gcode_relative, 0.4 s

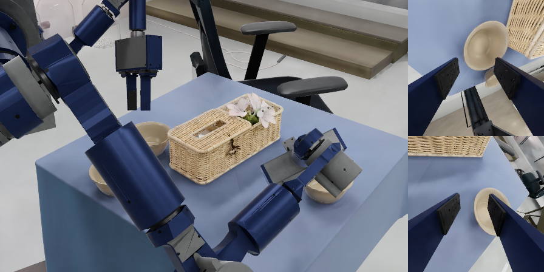R 552 -255 89, 47 56 -68, 88 -25 40, 43. L 356 151 108, -23 -40 -89, 22 -91 36, 55. Camera -56 -904 715, 42 74 -53, 87 -50 0

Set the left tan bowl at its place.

T1 G91 G1 X0.0 Y0.0 Z0.0 A0.0 B0.0 C0.0 S42.3
T2 G91 G1 X-4.1 Y7.0 Z-6.6 A-1.4 B1.8 C-0.5 S53.4
